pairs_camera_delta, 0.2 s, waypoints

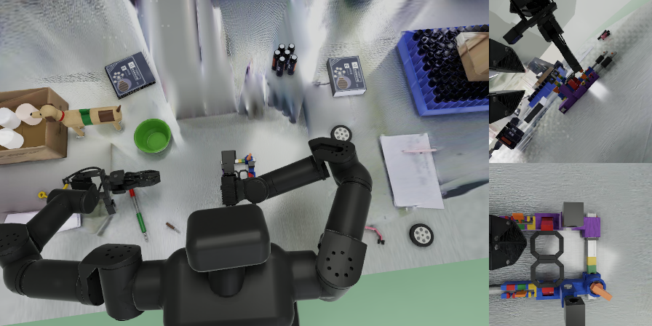R -36 88 1190, 0 4 100, 100 -6 0, 0. L -319 51 1120, 96 -13 26, -29 -49 83, 24. Camera 1224, -1 -30 -96

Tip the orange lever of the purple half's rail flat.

R: position x=+0 y=+0 z=+0 rotation rx=-0.1 ry=+0.2 rz=+0.2 | L: position x=+0 y=+0 z=+0 rotation rx=+0.1 ry=-0.1 rz=+0.0 grip=-1
